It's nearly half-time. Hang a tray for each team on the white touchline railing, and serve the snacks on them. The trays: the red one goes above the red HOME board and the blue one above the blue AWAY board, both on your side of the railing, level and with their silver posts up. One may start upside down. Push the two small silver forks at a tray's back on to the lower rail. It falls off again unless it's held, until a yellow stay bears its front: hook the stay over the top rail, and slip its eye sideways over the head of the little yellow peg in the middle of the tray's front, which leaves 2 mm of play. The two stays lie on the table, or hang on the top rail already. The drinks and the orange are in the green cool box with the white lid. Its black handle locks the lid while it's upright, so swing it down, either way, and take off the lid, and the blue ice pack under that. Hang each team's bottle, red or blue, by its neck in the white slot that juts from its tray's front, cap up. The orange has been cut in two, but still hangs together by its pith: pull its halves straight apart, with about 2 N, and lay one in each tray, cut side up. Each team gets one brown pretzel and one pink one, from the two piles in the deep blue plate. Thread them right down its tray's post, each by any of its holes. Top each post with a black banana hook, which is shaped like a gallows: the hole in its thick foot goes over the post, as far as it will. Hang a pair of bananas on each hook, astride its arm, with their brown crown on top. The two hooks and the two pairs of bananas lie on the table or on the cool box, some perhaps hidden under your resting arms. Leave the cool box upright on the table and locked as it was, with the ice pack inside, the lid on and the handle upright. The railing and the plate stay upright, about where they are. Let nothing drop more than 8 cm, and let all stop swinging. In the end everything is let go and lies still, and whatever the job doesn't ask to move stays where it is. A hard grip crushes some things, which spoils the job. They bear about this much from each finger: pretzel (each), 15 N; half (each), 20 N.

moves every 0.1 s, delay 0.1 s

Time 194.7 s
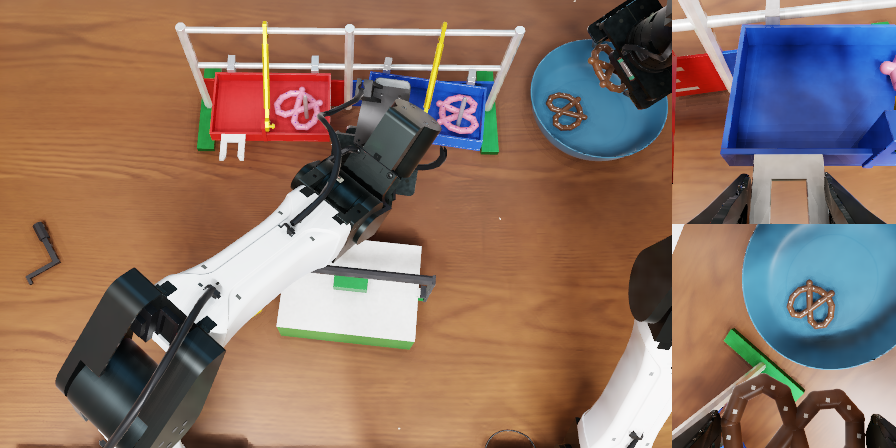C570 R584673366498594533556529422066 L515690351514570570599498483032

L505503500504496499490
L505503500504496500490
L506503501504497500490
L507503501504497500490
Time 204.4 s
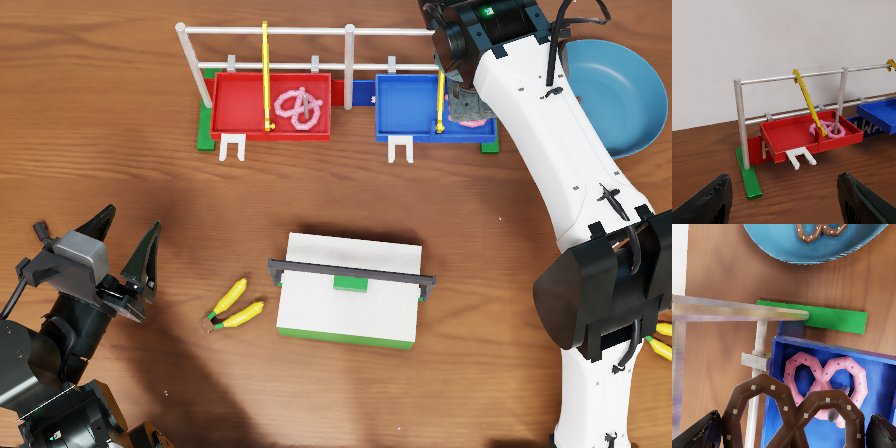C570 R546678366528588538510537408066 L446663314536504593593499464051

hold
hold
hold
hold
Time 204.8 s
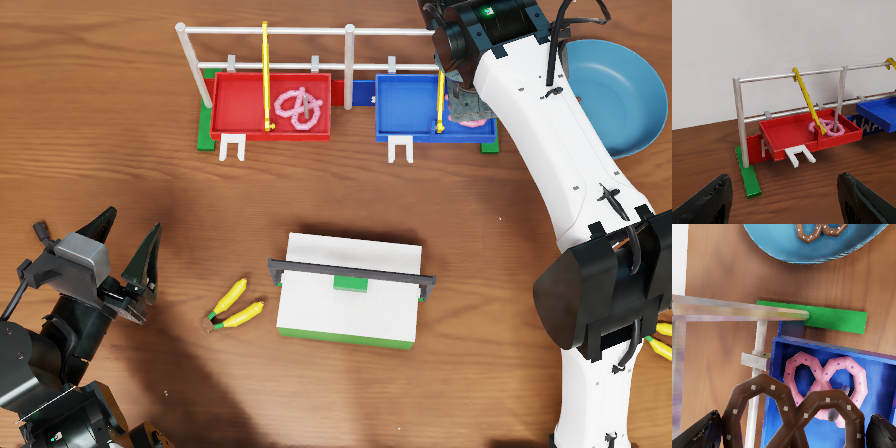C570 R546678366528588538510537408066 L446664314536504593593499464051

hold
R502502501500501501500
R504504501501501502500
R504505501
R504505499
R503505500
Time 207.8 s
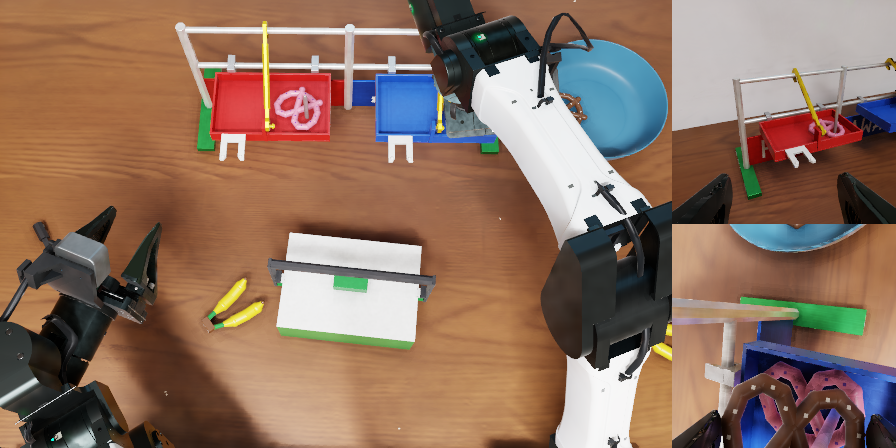C570 R546688366527588539509538408066 L446664314536504593593500464051

R499499500501500500509
hold
R500503499
R500504499
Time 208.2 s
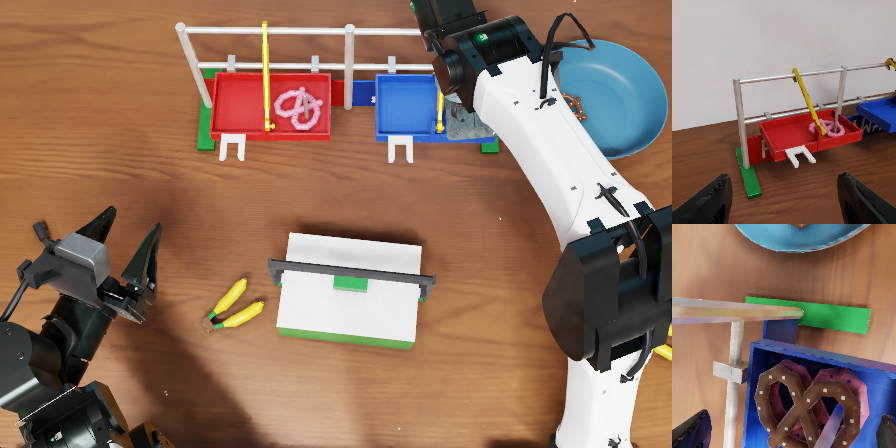C570 R546687366526588540509539408076 L446664314536504593593500464051

R500503499
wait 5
R493488498501499500500
R487476496503498501500
R499472493501497500500
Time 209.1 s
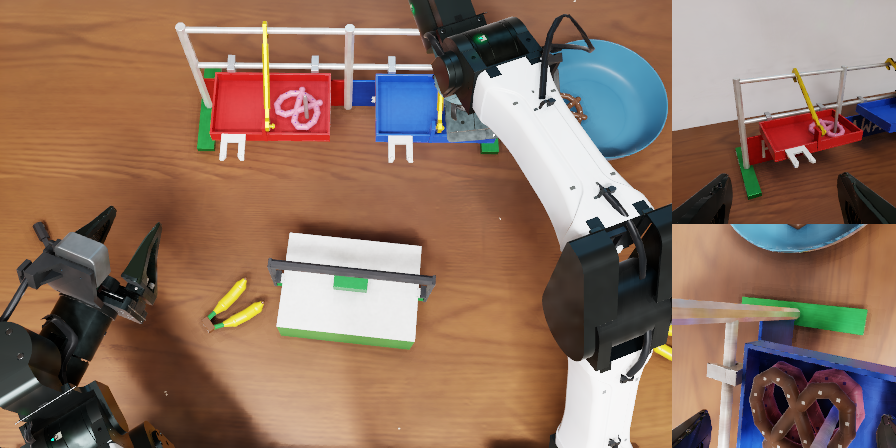C570 R546688365527589538509537407076 L446664314536504593593500464051

R509469492500496499500
R517472493497490498500
R519478495495484497500
R520484497493480497500
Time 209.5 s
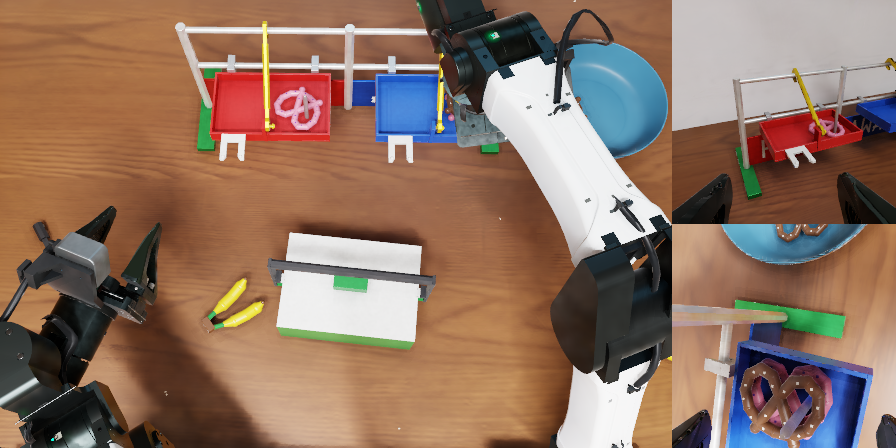C570 R549682361527589537514534407076 L446664314536504593593500464051

R519488495492477497500
R517492494491475497500
R517494492491473496500
R516498490491473496500
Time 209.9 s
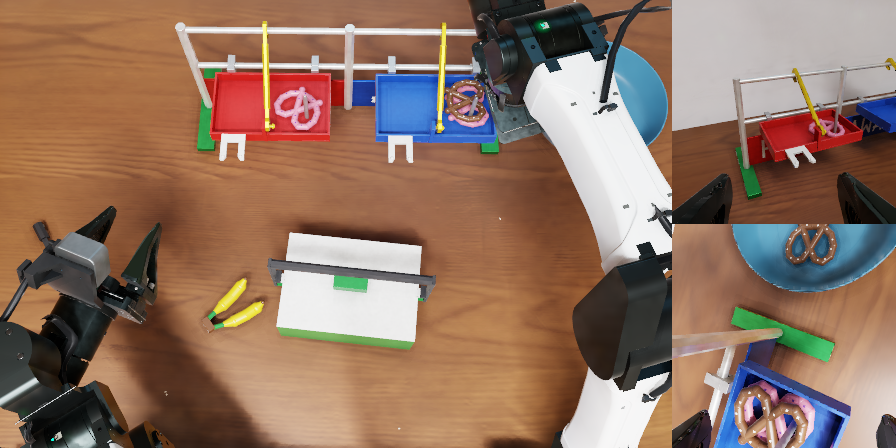C570 R556678360523590536532528409076 L446664314536504593593500464051

R516499490491472496500
R515498491492472497500
R515498492493472498500
R514498492494472498500
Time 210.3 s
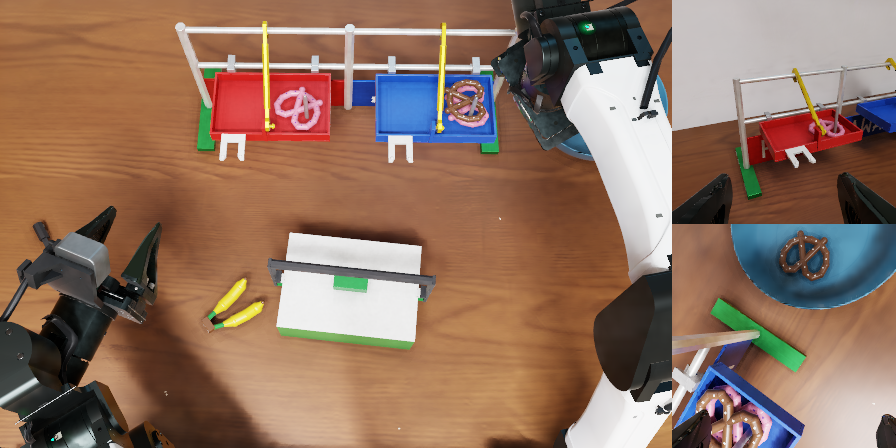C570 R563678357519593533553519417076 L446664314536504593593500464051

R513498493495471498500
R512499494495471498500
R511501495496471498500
R511503496496471498500
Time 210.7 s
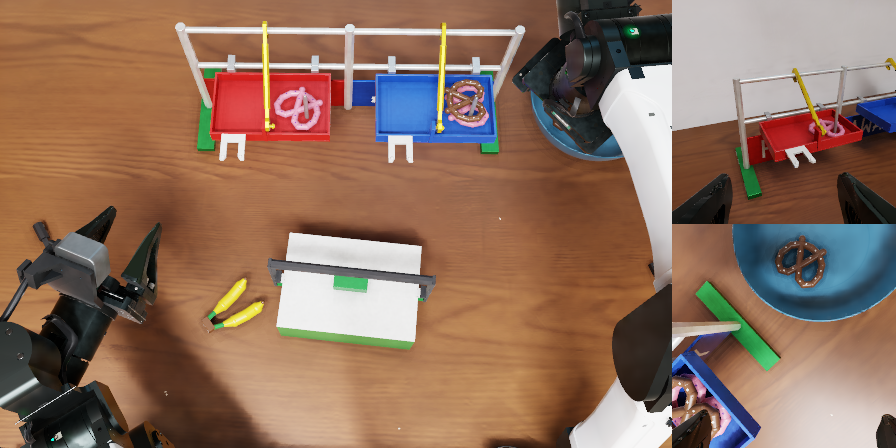C570 R569677354514594532572513431076 L446664314536504593593500464051

R511504497497471498500
R511505499498471498500
R511506501498471499500
R510509503499471499500
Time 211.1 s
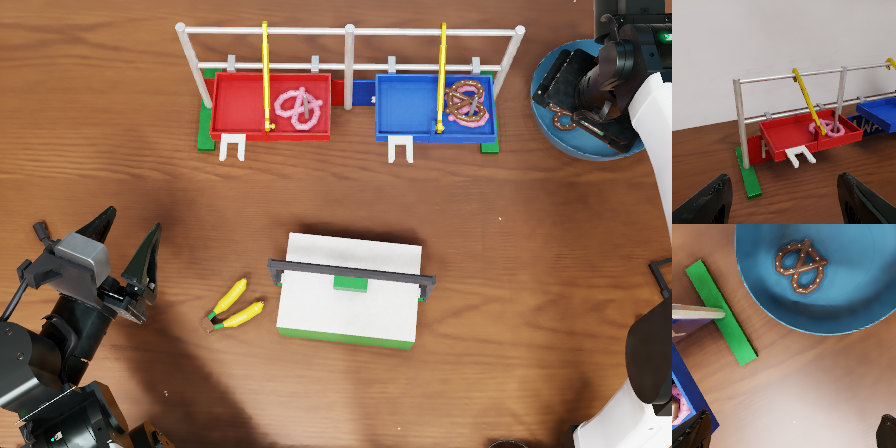C570 R574679353509595531586508450076 L446664314536504593593500464051

R511513507499471499500
R510521510499470499500
R511529515498470499500
R510540520498471498500
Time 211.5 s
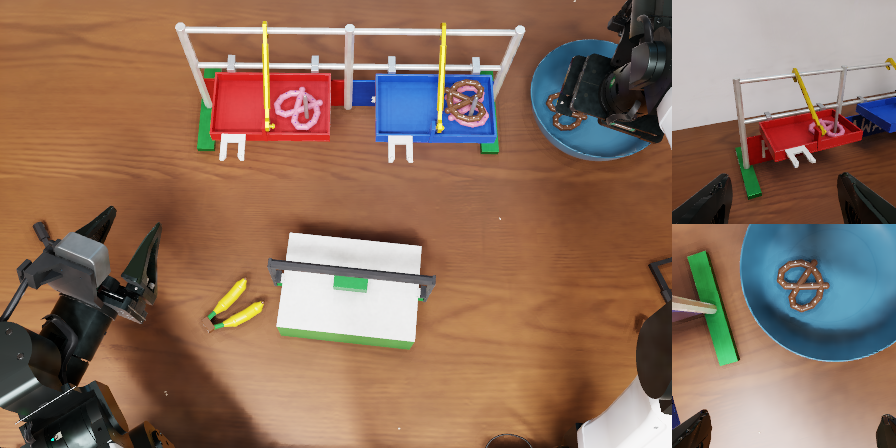C570 R580680355504593535596506473076 L446664314536504593593500464051

R509547524497472498500
R506543520497475499500
R506542520499477500500
R507537522501479500500
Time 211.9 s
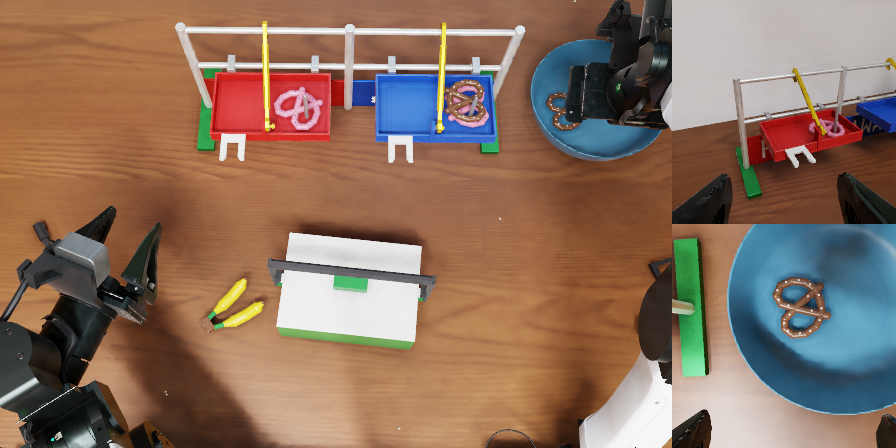C570 R585691362500593536600502495076 L446664314536504593593500464051

R506536520501481500500
R503533514499484501500
R500528512499487502500
R499525511500490502500
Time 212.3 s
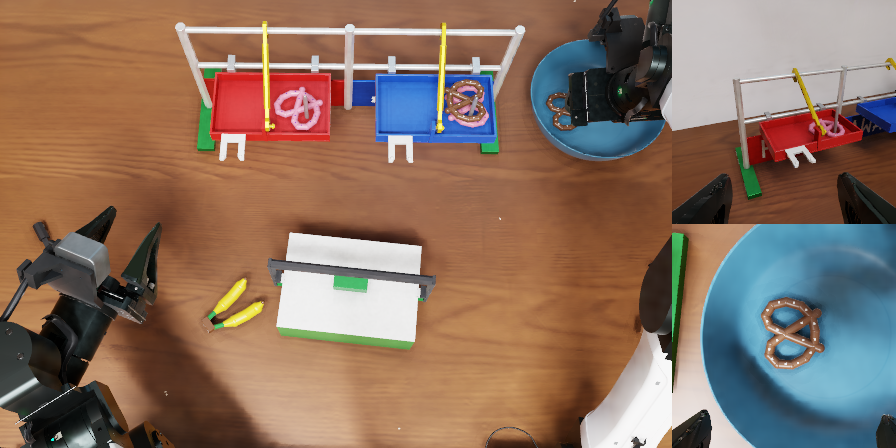C570 R588699367497593538599499510076 L446664314536504593593500464051

R499523512500492502500
R499522509499493503500
R499522507499494503500
R499519508500495503500
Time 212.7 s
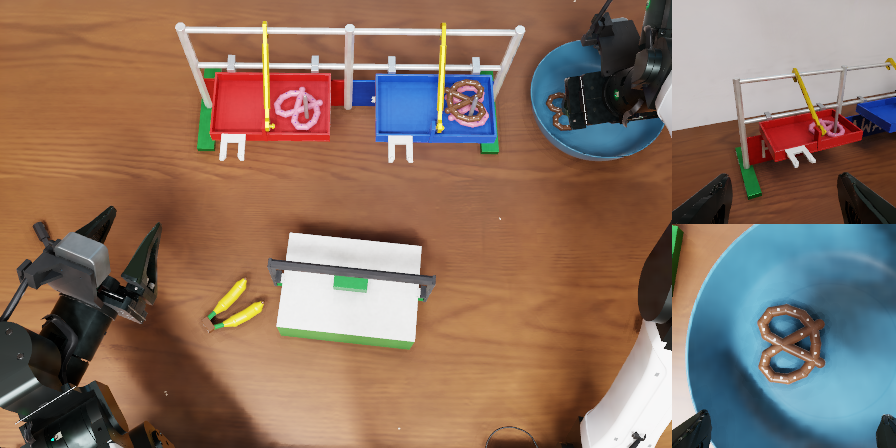C570 R589704369496592538599498516076 L446664314536504593593500464051

R499518508499496503500
R498521506498496503500
R499521506498496503500
R498515506499496503500
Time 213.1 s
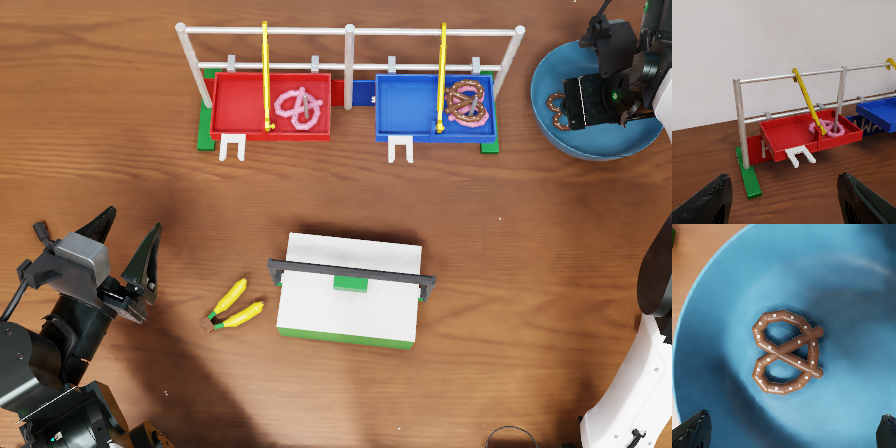C570 R589706371496592539598497518076 L446664314536504593593500464051

R498512505499497503500
R498511505499497503500
R498511505499497504500
R498510505500497504500
R498510505500498504500
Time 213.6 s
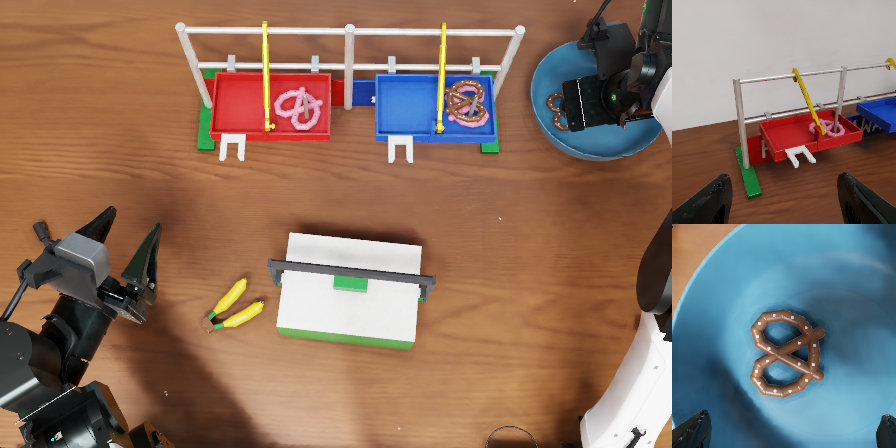C570 R589707371495592538598497519076 L446664314536504593593500464051

R498507504500498503500
R498502504
R499499504
R500498502
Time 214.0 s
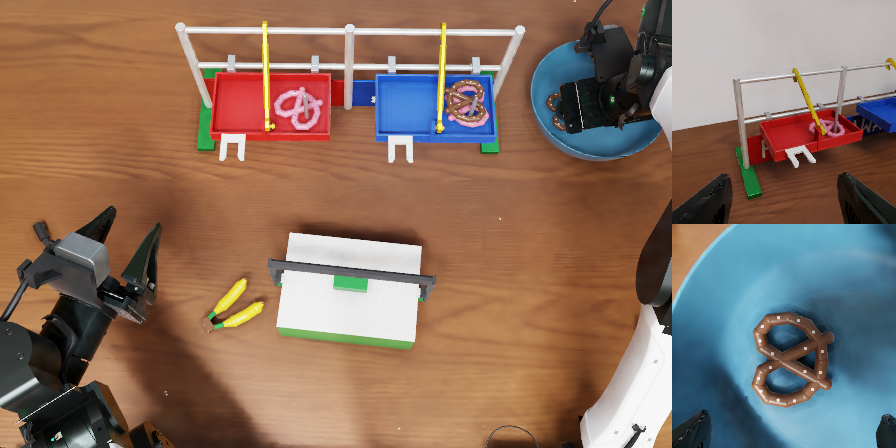C570 R589710372492592538598500521076 L446664314536504593593500464051

hold
hold
hold
R498505503500500500495
R495510506500500500495
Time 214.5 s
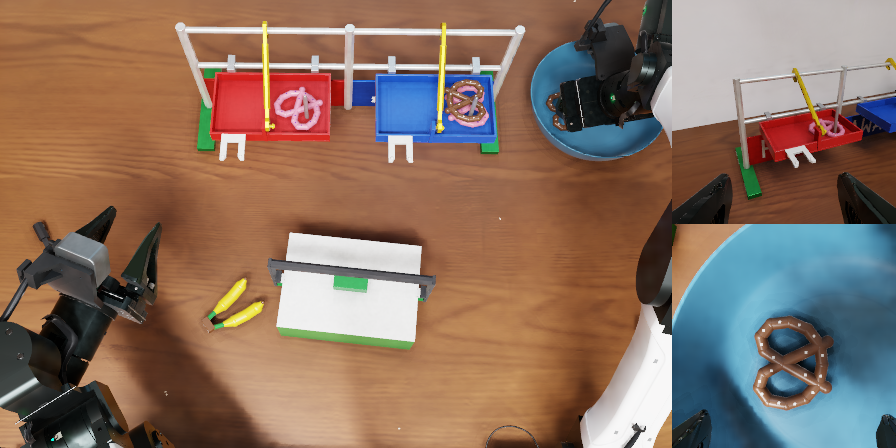C570 R589710372491592538598501521074 L446664314536504593593500464051

R495516508499501500495
R494519507499501500495
R495518508499501500495
R494516507499501500495
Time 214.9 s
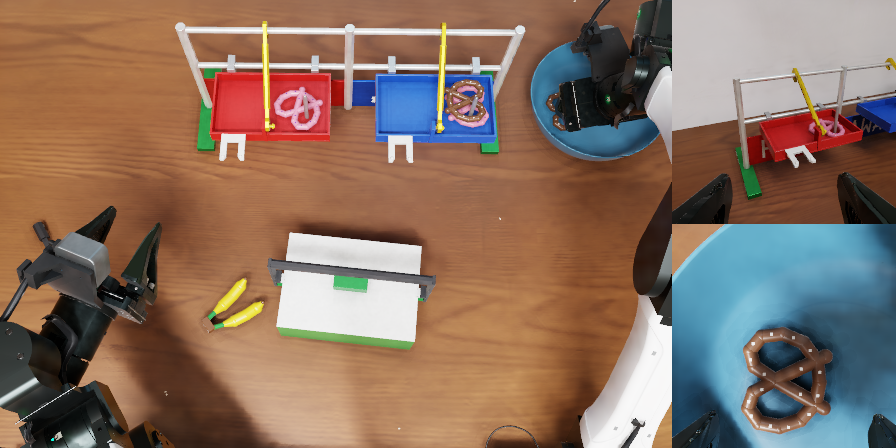C570 R589715374491592539598500521067 L446664314536504593593500464051

R494512505499501500495
R493509505500501500495
R493507505500501500495
R493506504
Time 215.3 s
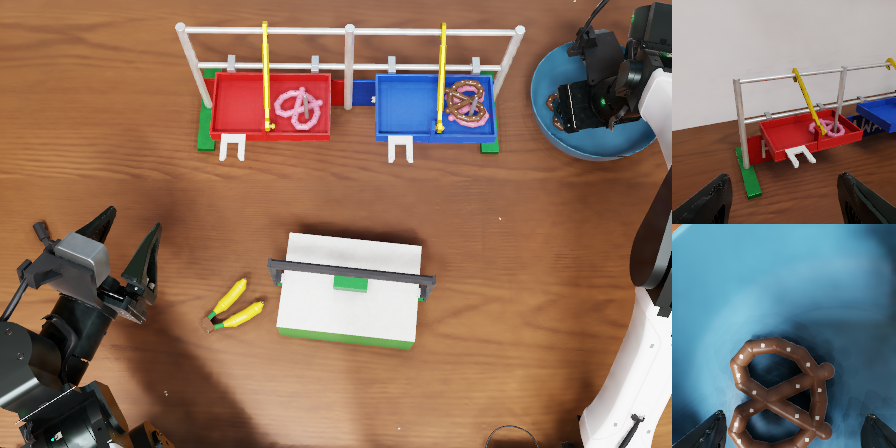C570 R589719376491592538598501521060 L446664314536504593593500464051

R495507503
R497507503
R498506503
R498506503
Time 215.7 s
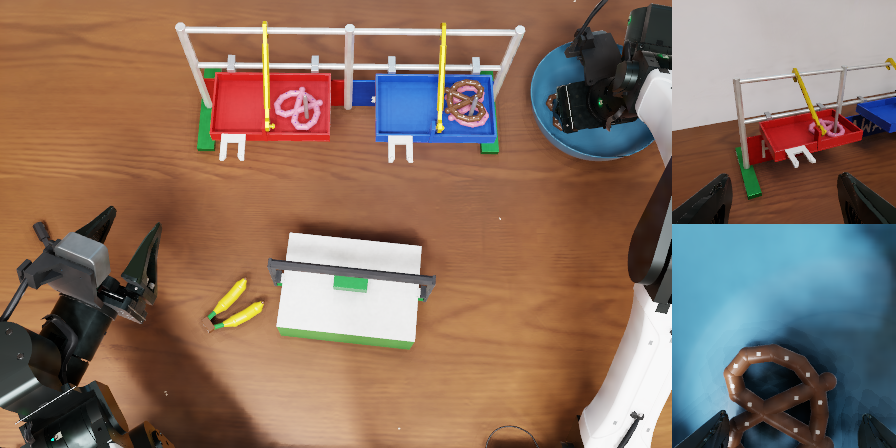C570 R589720377491592538598501521059 L446664314536504593593500464051

R499507503
R498506502
R497506500
R497505499
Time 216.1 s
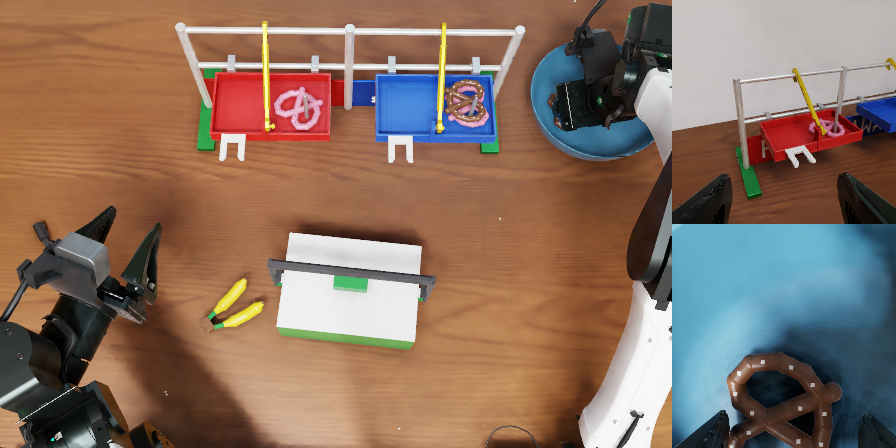C570 R590721378491592539598501521059 L446664314536504593593500464051

R497505499
R497505499
R496505499
R498505499
R499505499
R499504499
hold
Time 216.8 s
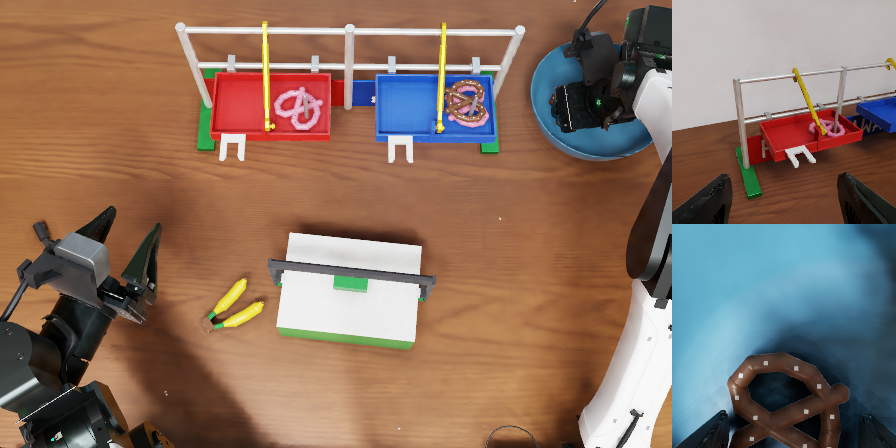C570 R590722378491592538598501521059 L446664314536504593593500464051

hold
hold
hold
hold
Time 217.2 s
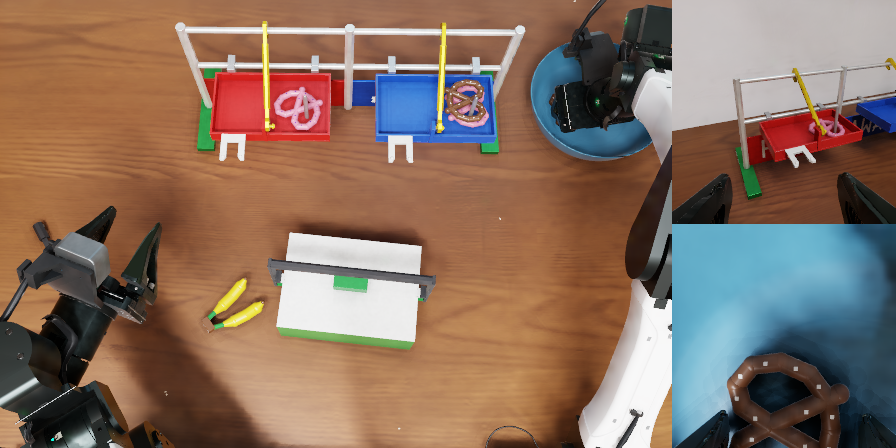C570 R590722378492592538598501520059 L446664314536504593593500464051

hold
R499499500500500500495
R499499500500500500495
R499500499500500500495
R500499499500500500495
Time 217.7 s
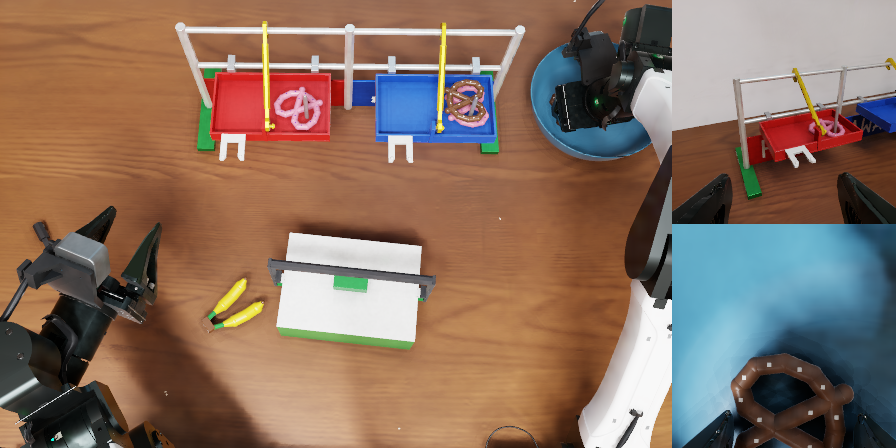C570 R589722378492592538598501520054 L446664314536504593593500464051

R500499499500500500495
hold
hold
hold
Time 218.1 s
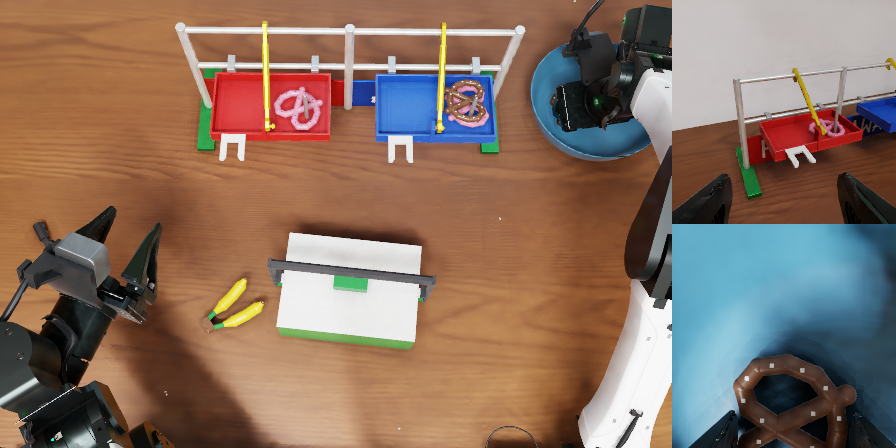C570 R589722378492592538598501520050 L446664314536504593593500464051

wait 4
R499479504503500499500
R498458509505499499500
R495442500505498499500
R494427494507497499500
R491418484508495499500
R489418477509492499500
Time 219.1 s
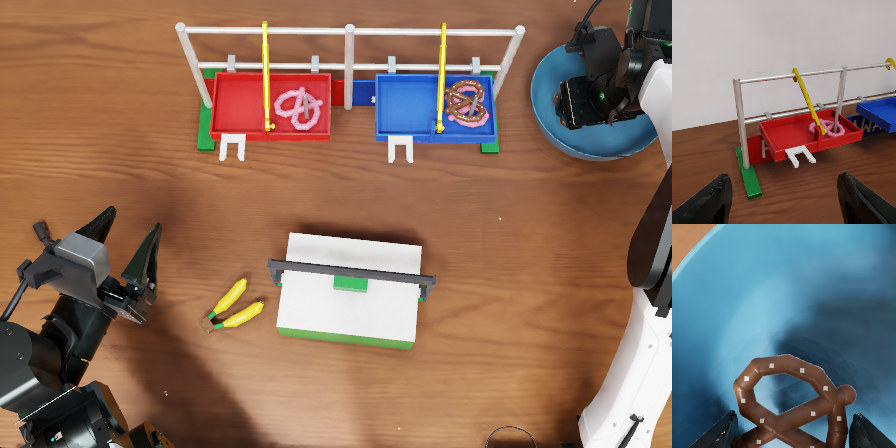C570 R587709373491593535598502521050 L446664314536504593593500464051

R478428473508488499500
R467439469506485499500
R454449475506482499500
R446453480506480499500
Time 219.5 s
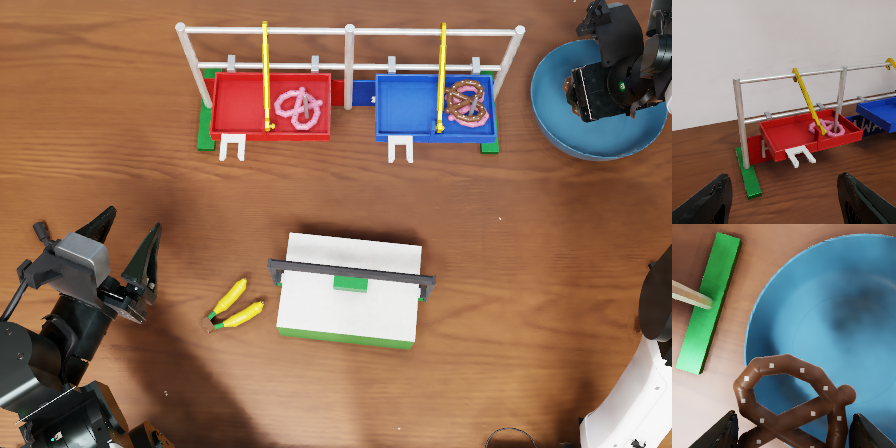C570 R581690365489591539596499529050 L446664314536504593593500464051

R448460486507483498500
R453466491507485498500
R459468494506488498500
R475476495505492498500
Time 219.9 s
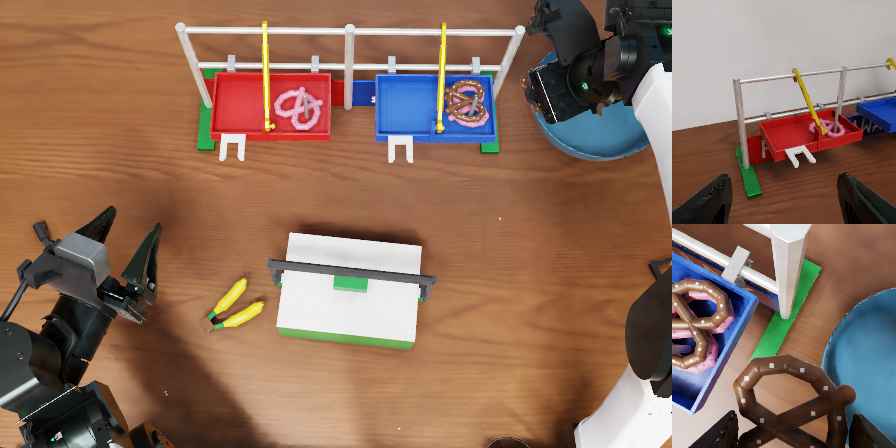C570 R564681361484590540589496545050 L446664314536504593593500464051

R476471500507493498500
R472466501509493497500
R464461501510492497500
R460461499510492498500
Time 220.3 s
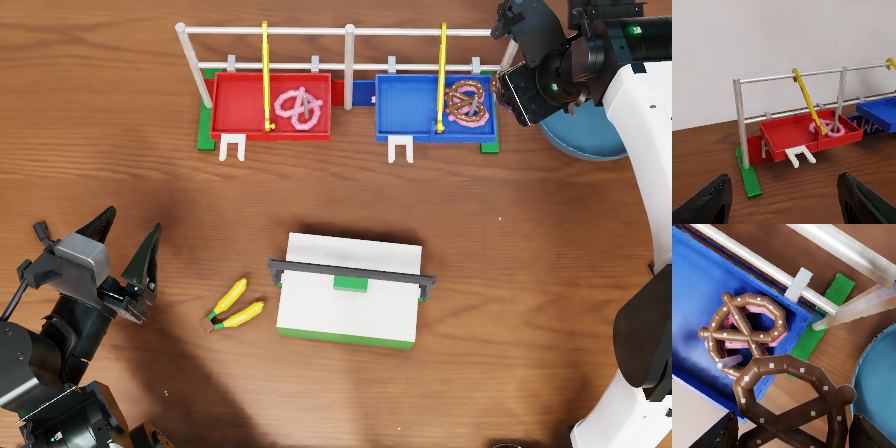C570 R554679360482590539585494553050 L446664314536504593593500464051

R462461498510493498500
R463462498510494498500
R463462497510495499500
R463463496510495499500
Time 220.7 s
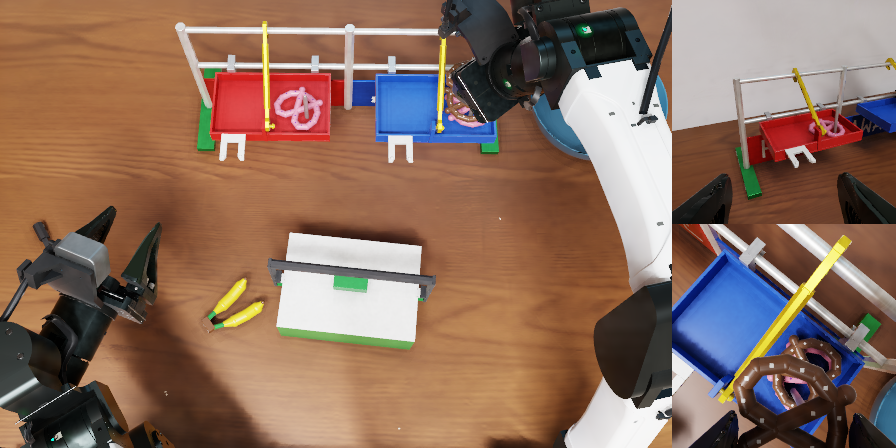C570 R540673359480588542579489561050 L446664314536504593593500464051

R464465495509496500500
R463468495509496500500
R463471495509496500500
R463474495508496500500
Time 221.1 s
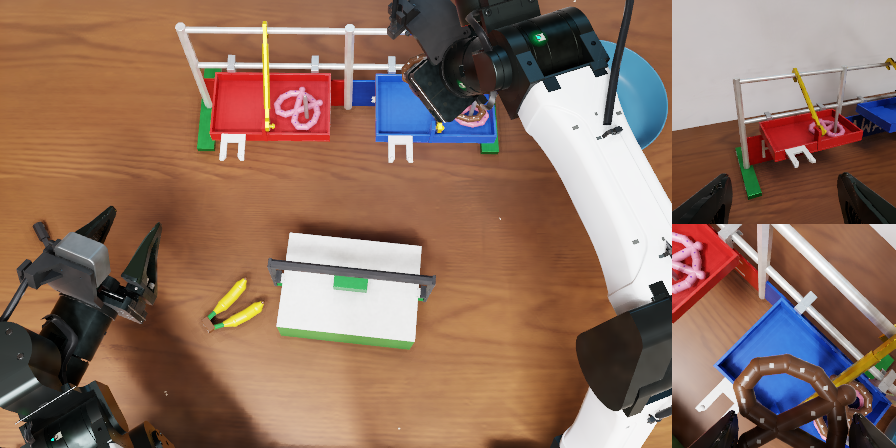C570 R526667357477586546573484566050 L446664314536504593593500464051

R462479497507496500500
R461485499506496500500
R463494500504497499500
R464505505503497499500
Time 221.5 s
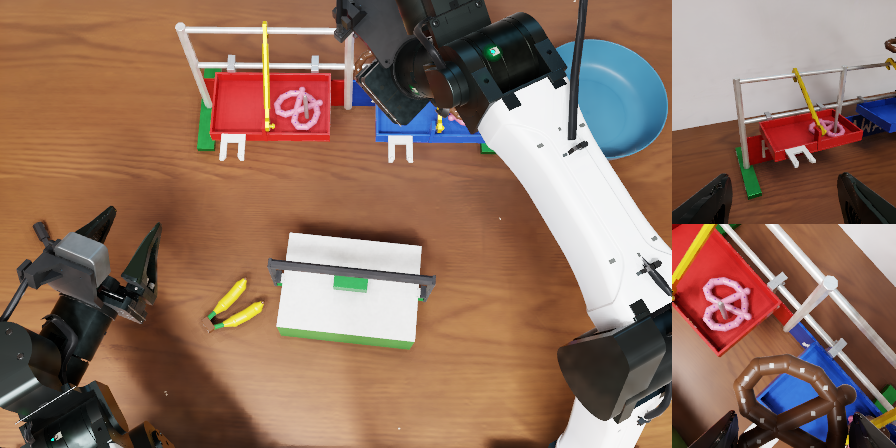C570 R512661355473582550568479570050 L446664314536504593593500464051

R464509510504498499500
R466509513505498500500
R468514516505499500500
R472515518504499501500
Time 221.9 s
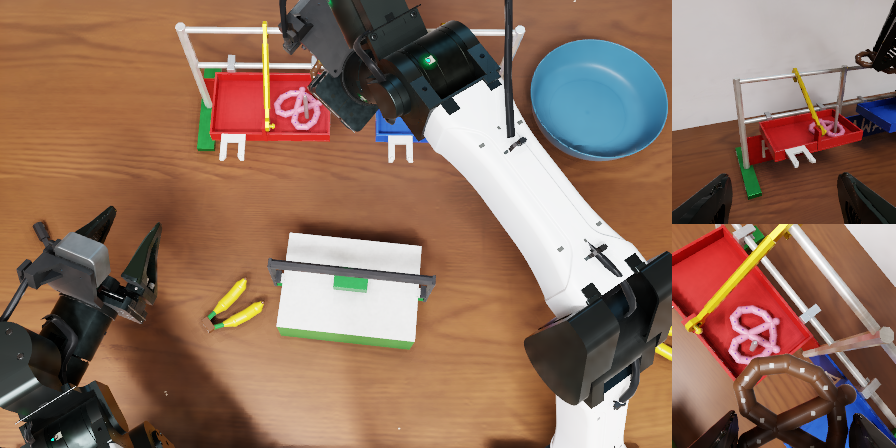C570 R499666357472581551565477573050 L446664314536504593593500464051

R476516518504500501500
R481513515503500501500
R485510511
R488508510503500501500
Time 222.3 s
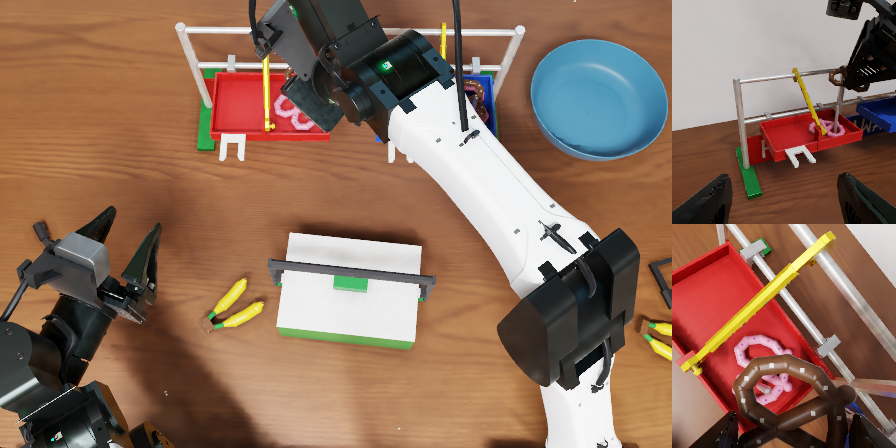C570 R492673361471580552563475573050 L446664314536504593593500464051

R490507509503500501500
R492507507
R494511504
R494513504
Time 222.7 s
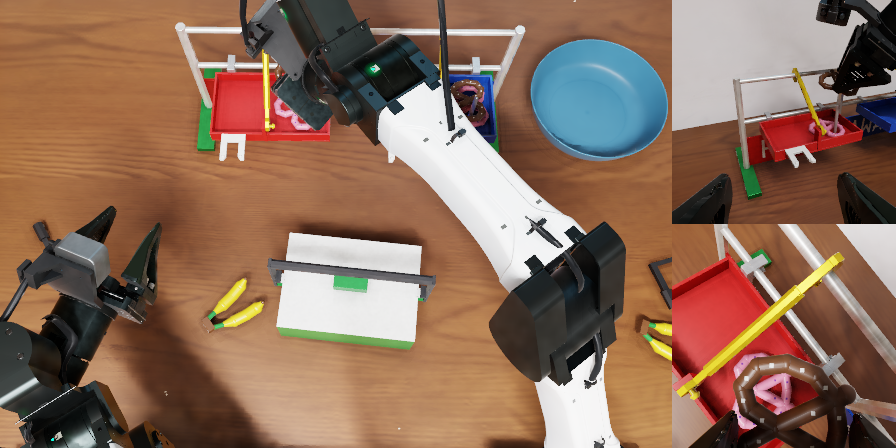C570 R489675363470579554563474573050 L446664314536504593593500464051

R494513504501500500500
R495515503
R496517501
R498515501
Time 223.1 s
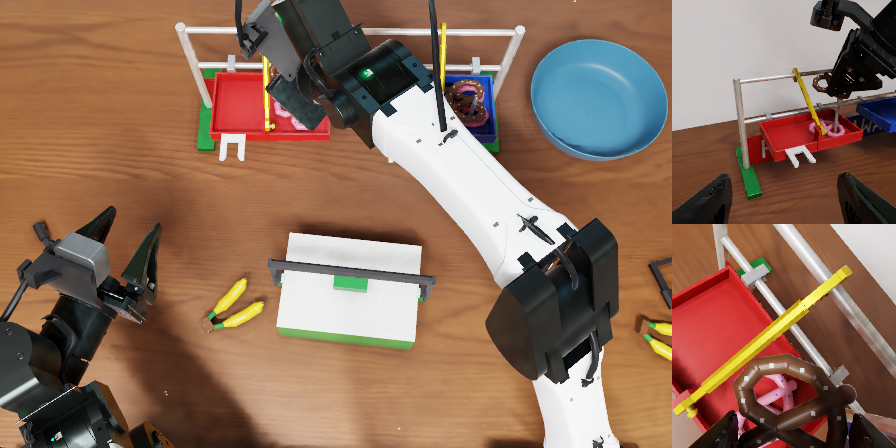C570 R487676364468577555563474573050 L446664314536504593593500464051

R499512501
R500511501
R500510501
R500510501
R500510501
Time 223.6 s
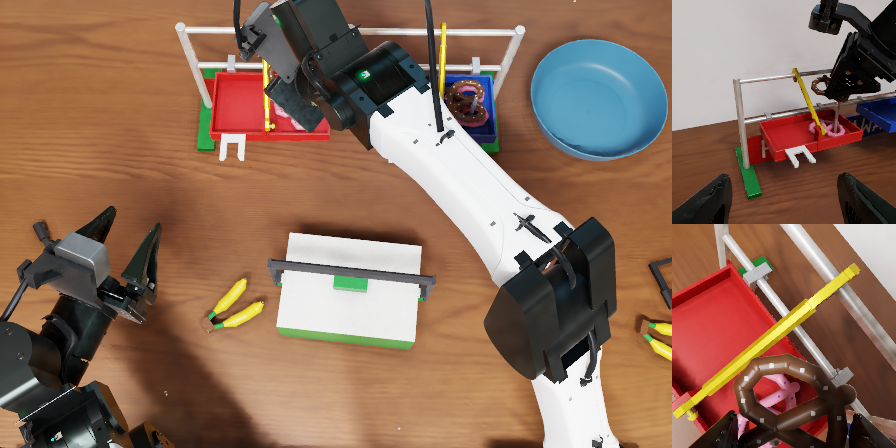C570 R487677364469577555563474573050 L446664314536504593593500464051

R500509500
R500506500
hold
hold
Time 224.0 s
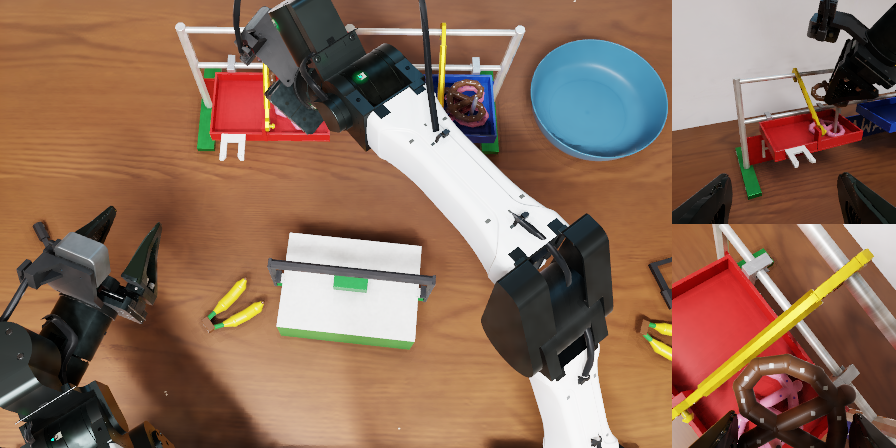C570 R487679364470578555563474573050 L446664314536504593593500464051

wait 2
R501500500
R501502501500500499500
R501504500
R501505500
R501507500
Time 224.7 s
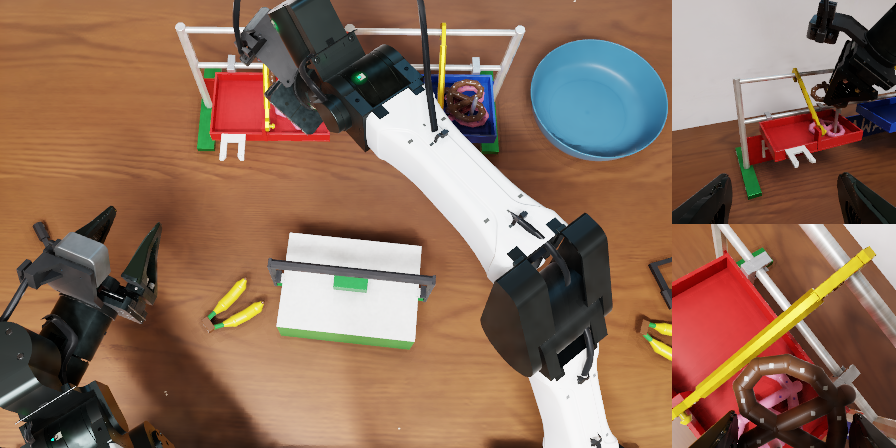C570 R487680365470578555563473573050 L446664314536504593593500464051

R501507500
R501507500
R501507500
R501510500
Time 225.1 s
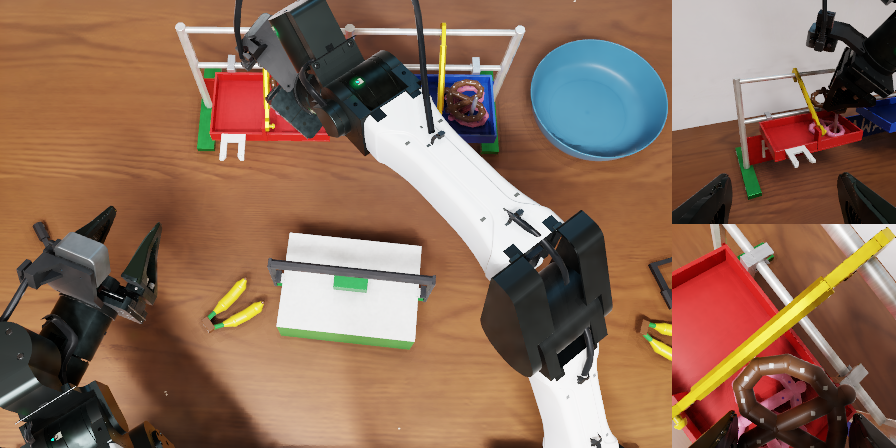C570 R487683365470578555563473573050 L446664314536504593593500464051

R501512500
R501508499
R501507499
R501505500
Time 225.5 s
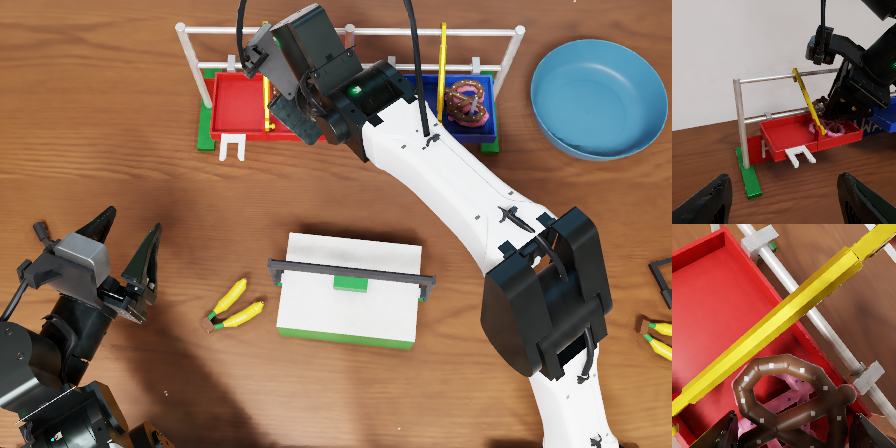C570 R487687365471579554563473573050 L446664314536504593593500464051

R501506500
R501506499
R501506500
R501507499
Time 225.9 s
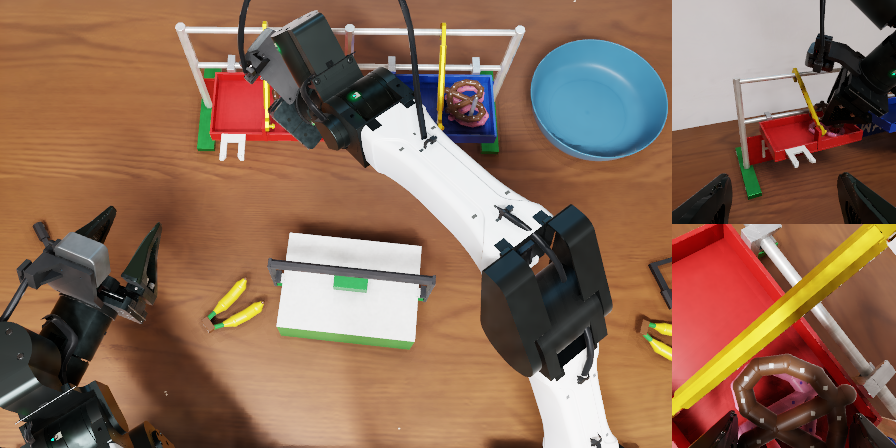C570 R487690365471579555563473573050 L446664314536504593593500464051

R501505500
R501502500
hold
hold
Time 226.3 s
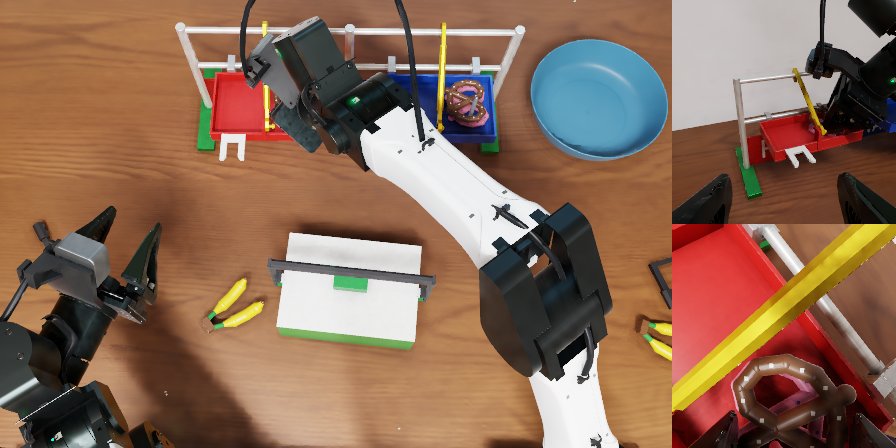C570 R487692364471579554563473573050 L446664314536504593593500464051

hold
R500499500501500500509 L495498503498498497477
R500499500501500500509 L490496507495496493477
R504488493501500500506 L485497510491494488489
R507476488 L481493512489492486500
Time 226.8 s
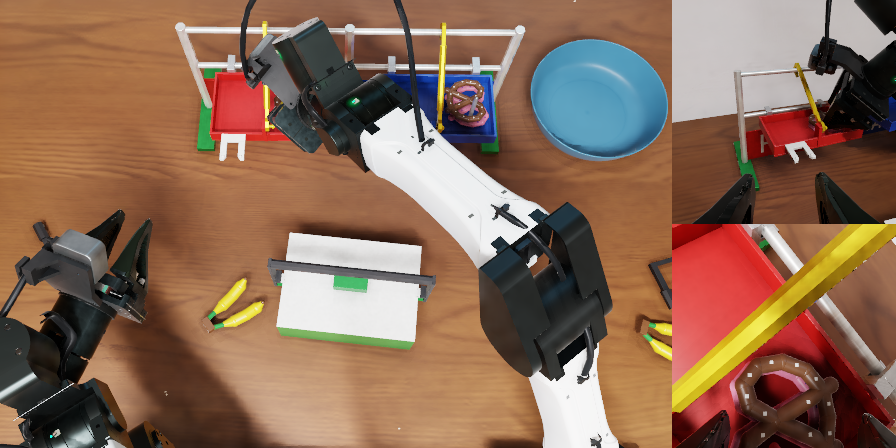C570 R487693365471579555564473572058 L445665315536507593593494465029

R519468486502501502500 L480491512490490486500
R529461484502503505500 L479491512490490486500
R527462489502503505500 L483491509493491489500
R531463493503504509500 L484491508494492490500
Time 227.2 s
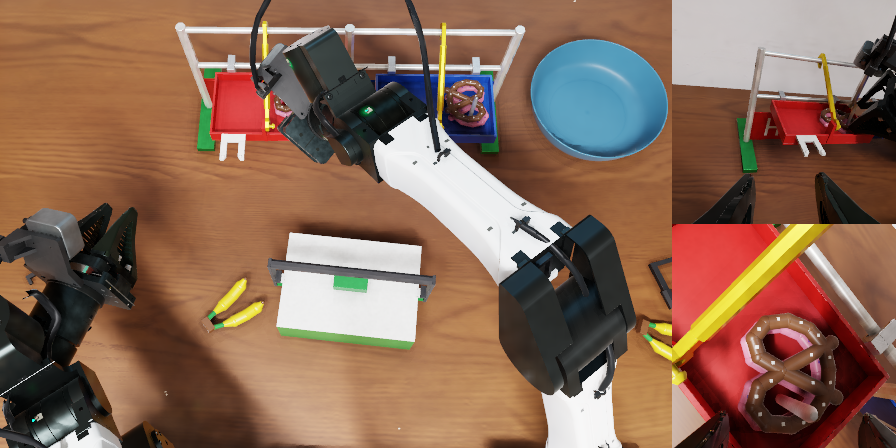C570 R492689359472579554564473572059 L440667319530515594593474475029

R537466493502505512500 L484492508494492490500
R537468491501504513500 L484492508494492490500
R535463491503504516500 L484493508493491490500
R534461489505503519500 L483493508493491490500
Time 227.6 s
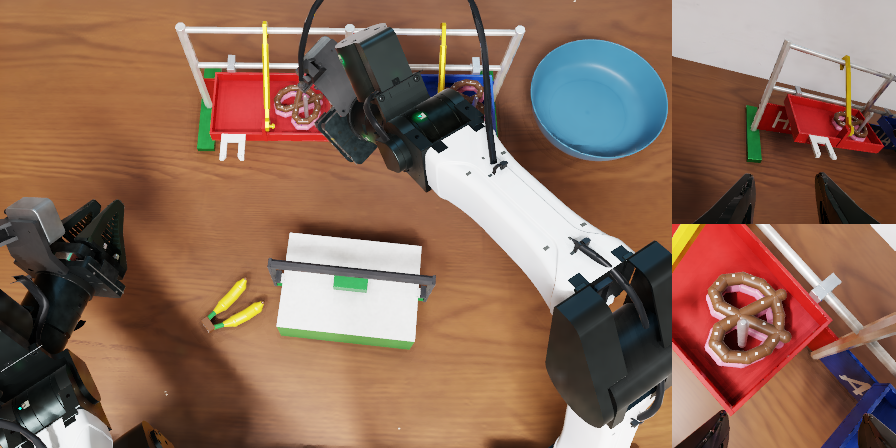C570 R503684357470577556570478568059 L436669321525522594591462485029

R532464488504503518500 L483492508494491491500
R533465487504502518500 L483493508494491491500
R532466486505502518500 L483493507493491490500
R532469486505502517500 L483493507494491491500
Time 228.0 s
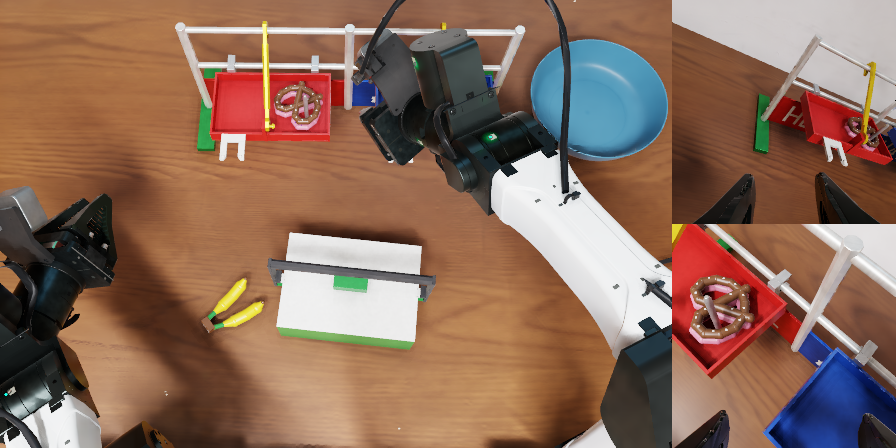C570 R515676355461568562576486563059 L431670322520529594587450497029

R533470484506502516500 L483493507494491491500
R534471483506503515500 L483494506494491490500
R533473482506503514500 L483494506494491491500
R533474482507503514500 L483493506494490491500
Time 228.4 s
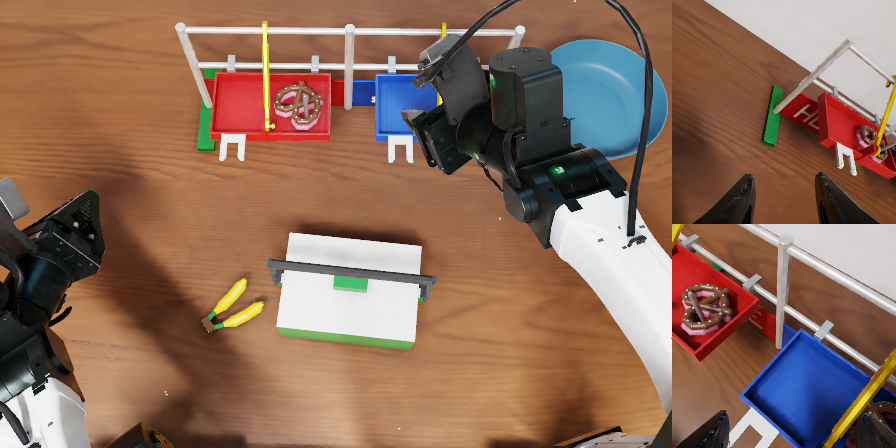C570 R527671351456559568581493558059 L427673324516537592580441510029

R534476480507503513500 L483494506494490491500
R533479479506503512500 L483494506494490491500
R532479477507503511500 L483495505494490491500
R532481475508503511500 L483495505494490491500
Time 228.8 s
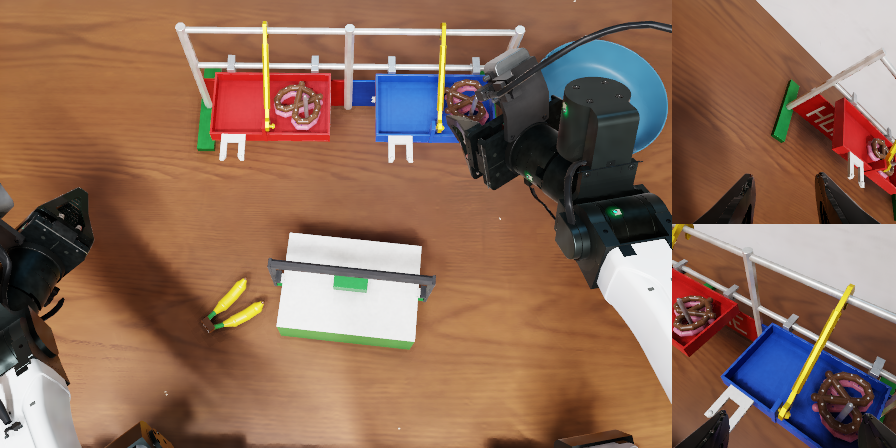C570 R539666346456549575585498552059 L423676325513545588571434523029

R532483475508503510500 L483495505494490492500
R531486473508503510500 L483495505494490492500
R529488471509503509500 L483496504494489492500
R527489470509503508500 L483496504494490492500
